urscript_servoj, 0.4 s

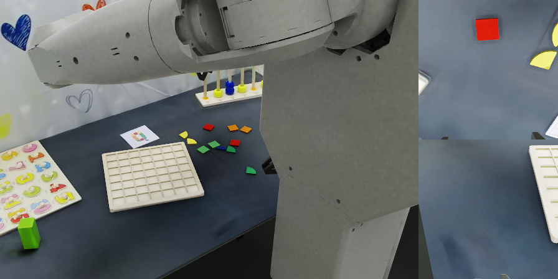R joints 41 -39 26 129 -1 -4 23, 190 -5 118, 38 86 -33, 91 -41 -1, 10. L joints 65 21 -85 -93 -28 2 85, 521 -99 181, 8 -1 -100, -32 95 -4, 40. Camera -370 612 779, 63 -51 -58, -63 -78 0
servoj([0.7114, -0.6785, 0.4559, 2.2488, -0.0117, -0.0624, 0.3987]) # right
rq_move(227) # right
servoj([1.1399, 0.3624, -1.4897, -1.6257, -0.4844, 0.0349, 1.4837]) # left
rq_move(141) # left

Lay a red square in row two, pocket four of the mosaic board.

rq_move(225) # right
servoj([1.0783, 0.3041, -1.5785, -1.4408, -0.4771, 0.0149, 1.3481]) # left
rq_move(138) # left
